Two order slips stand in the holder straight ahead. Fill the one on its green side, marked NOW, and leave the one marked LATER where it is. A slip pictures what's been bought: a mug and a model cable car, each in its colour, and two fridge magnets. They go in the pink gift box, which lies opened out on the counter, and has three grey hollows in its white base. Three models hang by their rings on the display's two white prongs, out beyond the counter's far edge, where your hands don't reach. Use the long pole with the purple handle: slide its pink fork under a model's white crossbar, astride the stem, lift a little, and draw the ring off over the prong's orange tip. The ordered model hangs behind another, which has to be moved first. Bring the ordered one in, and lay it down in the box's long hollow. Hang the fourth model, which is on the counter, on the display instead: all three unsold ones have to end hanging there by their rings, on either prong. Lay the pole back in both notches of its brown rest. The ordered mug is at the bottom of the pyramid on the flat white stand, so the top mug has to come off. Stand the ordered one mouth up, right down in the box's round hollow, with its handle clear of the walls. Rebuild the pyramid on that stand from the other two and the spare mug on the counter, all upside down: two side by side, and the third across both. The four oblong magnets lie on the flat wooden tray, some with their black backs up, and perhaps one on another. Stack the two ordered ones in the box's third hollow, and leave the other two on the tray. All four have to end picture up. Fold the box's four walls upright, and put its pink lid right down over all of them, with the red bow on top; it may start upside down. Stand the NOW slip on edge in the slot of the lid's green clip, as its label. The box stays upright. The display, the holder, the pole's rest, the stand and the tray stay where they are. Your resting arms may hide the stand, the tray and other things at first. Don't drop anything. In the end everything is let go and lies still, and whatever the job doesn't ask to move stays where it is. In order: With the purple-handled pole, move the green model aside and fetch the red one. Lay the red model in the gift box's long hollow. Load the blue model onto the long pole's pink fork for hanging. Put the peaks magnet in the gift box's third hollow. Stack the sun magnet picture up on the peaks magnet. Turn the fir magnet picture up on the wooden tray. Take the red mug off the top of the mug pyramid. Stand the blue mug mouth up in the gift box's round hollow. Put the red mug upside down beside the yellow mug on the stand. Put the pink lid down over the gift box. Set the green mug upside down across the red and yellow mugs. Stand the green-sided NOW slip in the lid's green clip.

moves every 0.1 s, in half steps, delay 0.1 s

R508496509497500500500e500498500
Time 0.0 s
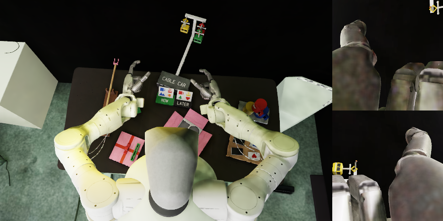C570 R532777395414493551461446426095e605736295 L472776400584485553456539581095e405741302

R529488531493498502500e504492501
R555476553488496503500e506484502
R576462565483496502500e509476502
R590452564479494501500e510474500
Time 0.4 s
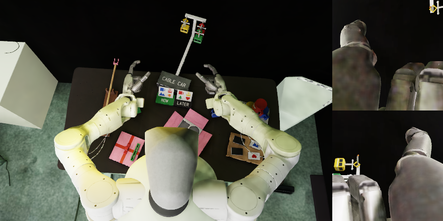C570 R540773403413495549463439429095e606734295 L472776400584485553456539581095e405741302

R594448552479492501500e511474499
R589452535481492498500e510476500
R573462520484494498500e508480499
R547476509491496498500e506488499
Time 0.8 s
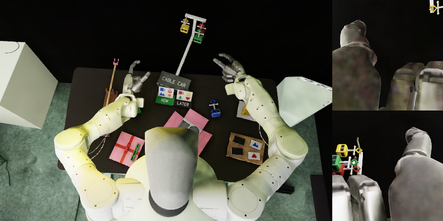C570 R559763413411503545467429437095e608729295 L472776400584485553456539581095e405741302

R518490504e502496501
hold
hold
hold
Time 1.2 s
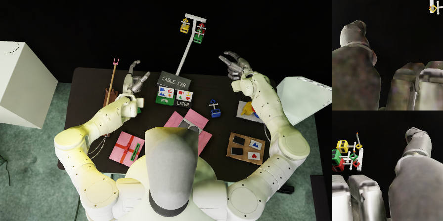C570 R563761413410504543467428439095e609727295 L472776400584485553456539581095e405741302

hold
L500500500500500500460
L500500500500500500460
L500500500500500500463
L500500500500500500481
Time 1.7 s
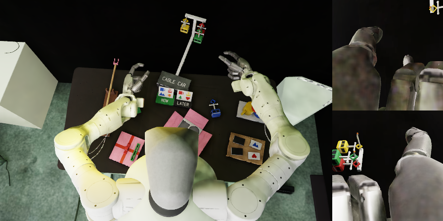C570 R563761413410504543467428439095e609727295 L472776400584485553456539581046e405741302

L500500500500500500495
hold
hold
hold
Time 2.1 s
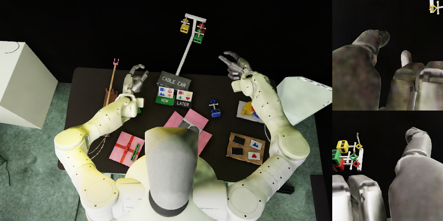C570 R563761413410504543467428439095e609727295 L472776400584485553456539581031e405741302

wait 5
L492506501496500499500e496498499
L468524505486502499500e487490494
L435546505471504498500e474480487
L406562499460502496500e462470480
L385570488451502494500e456464472
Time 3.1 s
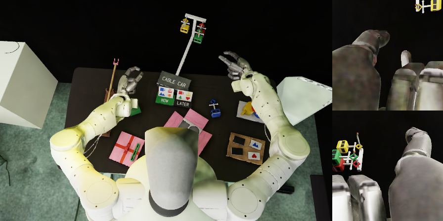C570 R563761413410504543467428439095e609727295 L463782400584492553458552575031e401738300

L373568471445504492500e452462464
L362560455443504491500e450460457
L368548438446504488500e454460456
L375536426452504487500e459462455
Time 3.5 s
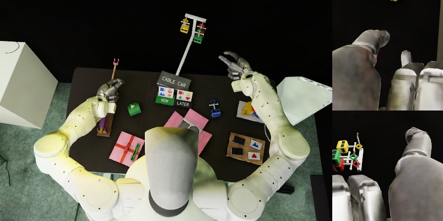C570 R563761413410504543467428439095e609727295 L435794392586508550465581548031e391730293

L393524423458504485500e466470455
L413512426467504487500e473476460
L438506440475504490500e479482468
L465502464485502493500e489490481
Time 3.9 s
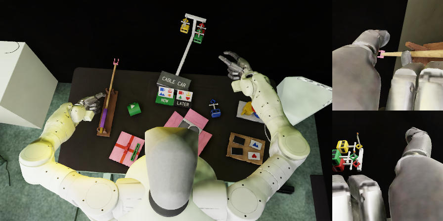C570 R563761413410504543467428439095e609727295 L414798377589513544475594523031e384724284

L487500487e496496492
hold
hold
hold
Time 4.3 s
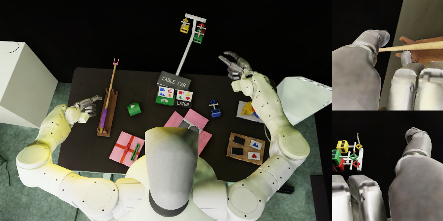C570 R563761413410504543467428439095e609727295 L411797375590513543477596519031e383723283

hold
L496512492494500498500e502502504
L491542475482502491500e509508517
L485564458473506486500e520514533
L480564454470508486500e524516537
L480544464476508489500e524514534
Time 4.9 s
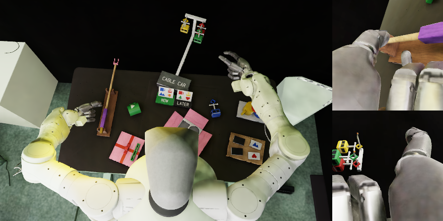C570 R563761413410504543467428439095e609727295 L408806369591512539485599505031e385725286

L487524477486506492500e517508524
L496506492e505502509
L500500500
hold
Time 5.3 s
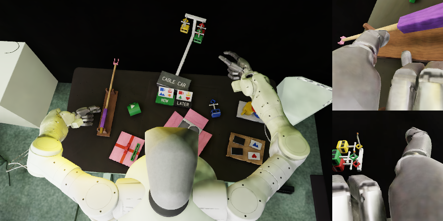C570 R563761413410504543467428439095e609727295 L405811365593511534490599496031e388726291

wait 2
L504502495500498500500
L507506491498496499500
L509504495
L514500498
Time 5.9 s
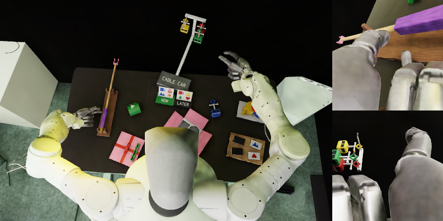C570 R563761413410504543467428439095e609727295 L406811364593511536490599495031e388726290

L514500498
L510500497
L508500499e504488508
L508500499e504488511
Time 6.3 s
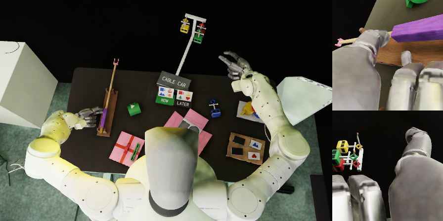C570 R563761413410504543467428439095e609727295 L409811363593511536490599495031e387725289

L509498502
L507500501
L510500500
L511500499
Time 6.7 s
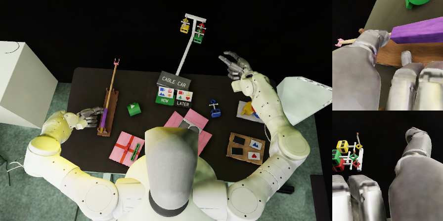C570 R563761413410504543467428439095e609727295 L410811364593511536490599496031e388724291

L507502498
L506502499
L507502498
L508502499
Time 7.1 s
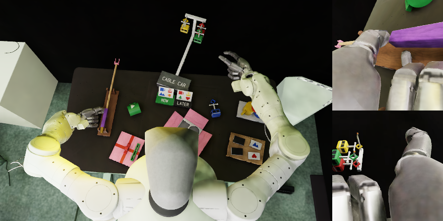C570 R563761413410504543467428439095e609727295 L412811364593510536491599496031e388723291

L507502498e505490509
L510502497e506490512
L511500499
L510500497
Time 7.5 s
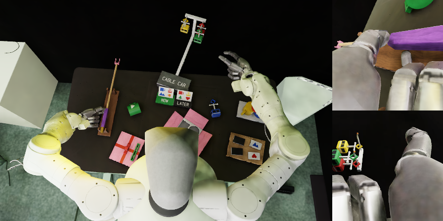C570 R563761413410504543467428439095e609727295 L413811363593510536490599496031e388722292

L507502498
hold
hold
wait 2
L501502498499500502468
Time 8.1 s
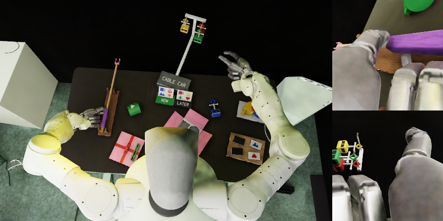C570 R563761413410504543467428439095e609727295 L414811363593510536491599496031e388722292

L500502500499500502468
L500500500500500500485
L500500500500500500485
L500500500500500500485
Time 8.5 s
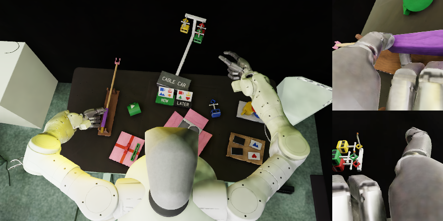C570 R563761413410504543467428439095e609727295 L415811363593511536490599495017e388722292

L500492500
L500482500
L497478500
L498478499
L500478500
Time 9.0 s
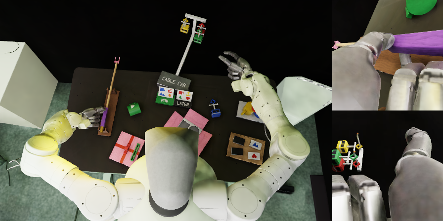C570 R563761413410504543467428439095e609727295 L415808363593511536490599495017e387720290

L499478502
L499478502
L500478500e498480499
L500488500e500486503
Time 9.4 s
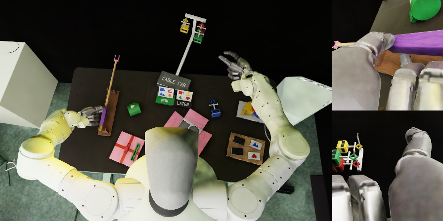C570 R563761413410504543467428439095e609727295 L415803363593511536490599495017e385717288

L500494503
hold
hold
L514496508e503498505
L553488527500502503490e512492520
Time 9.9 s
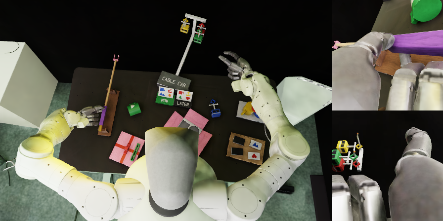C570 R563761413410504543467428439095e609727295 L415802363593511536490599495017e386715289

L600476544499504504490e523484536
L640466549499506507490e532478546
L660458540500508510490e540470552
L664454525499510514490e546464552
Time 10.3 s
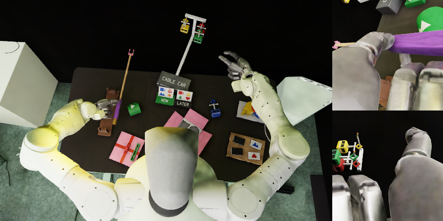C570 R563761413410504543467428439095e609727295 L438797371593516533485599495017e391712296

L653456506499512517490e547462547
L630462491499510517490e544462538
L595470483499508514490e536468529
L554482487500506510490e522480515
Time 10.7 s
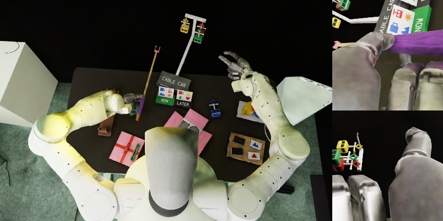C570 R563761413410504543467428439095e609727295 L468789372593528526473596495017e400704305

L519494495e508494506
L506498499
hold
hold
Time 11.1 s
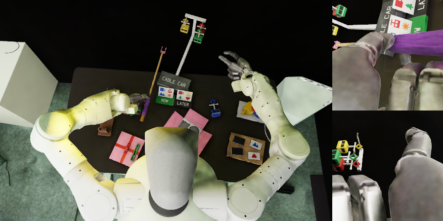C570 R563761413410504543467428439095e609727295 L473787371592530524470595495017e403703307

hold
L522500507502498497490e510506510
L584502526507496491490e543522536
L658506536509492482490e582546560
L712512520506490474490e610568567
L727512494500488472490e620580554
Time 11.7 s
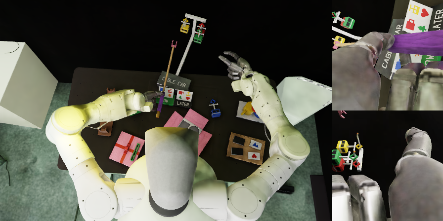C570 R563761413410504543467428439095e609727295 L497788376593519531480598499017e414709315

L693510472494488475490e605574532
L624506473495492483490e570550515
L548504487498496493490e529520505
L508502499
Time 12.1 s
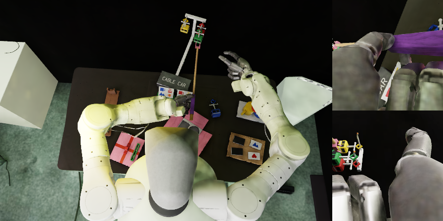C570 R563761413410504543467428439095e609727295 L530790373593506537495600496017e432722322

hold
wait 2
L500502513
L503504522
L504504524
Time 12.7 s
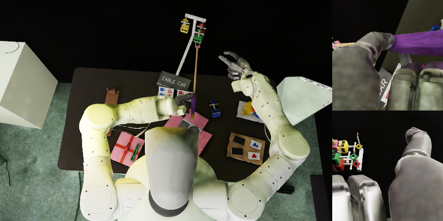C570 R563761413410504543467428439095e609727295 L530790375592506538495600496017e434722322

L504502524
L506500525
L506500525
L504500524
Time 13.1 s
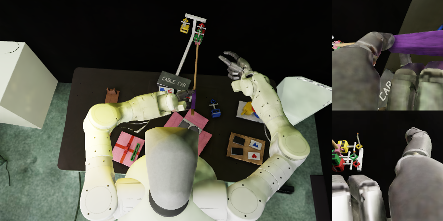C570 R563761413410504543467428439095e609727295 L531790380592506538495600496017e437723322

L504500524
L506500525
L506500525
L504496521
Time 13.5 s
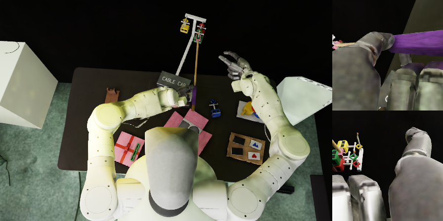C570 R563761413410504543467428439095e609727295 L532790386592506538495600496017e441723323

L503494515
L503488510
L502482504
L500482497
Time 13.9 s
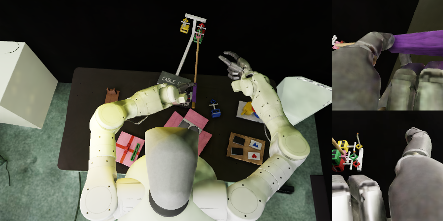C570 R563761413410504543467428439095e609727295 L532788389592506538495600496017e442723323

L498484493
L496490486
L492494481
L489496478
